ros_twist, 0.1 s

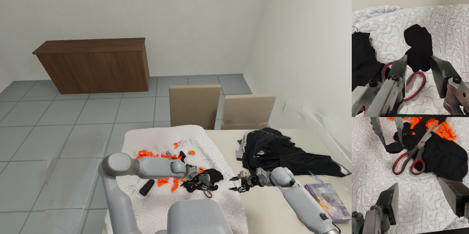R 367 -276 152, 19 68 -71, 96 -26 0, 55. L 362 -165 122, -10 -72 -68, -99 13 1, 29. Camera -57 47 1202, 69 0 -72, -3 -100 -2

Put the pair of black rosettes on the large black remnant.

right_twist: {linear: {x: -0.015, y: 0.031, z: 0.003}, angular: {x: 0.00, y: 0.00, z: 0.10}}
right_gripper: {position: 0.056}
left_twist: {linear: {x: -0.007, y: -0.025, z: -0.002}, angular: {x: -0.01, y: 0.04, z: -0.11}}
left_gripper: {position: 0.000}
